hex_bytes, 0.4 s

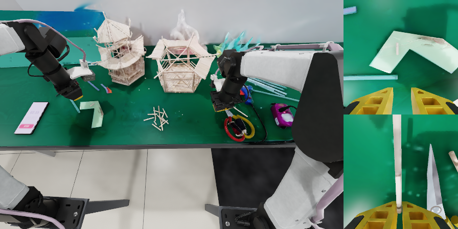R 183 496 314, -1 100 5, 99 0 17, 3. L -387 429 346, -1 100 0, 65 1 -76, 17. Camera 528, -3 86 50, 100 3 0

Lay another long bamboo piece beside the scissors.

80480C8077F97EA805FAA800800800800800800CFA
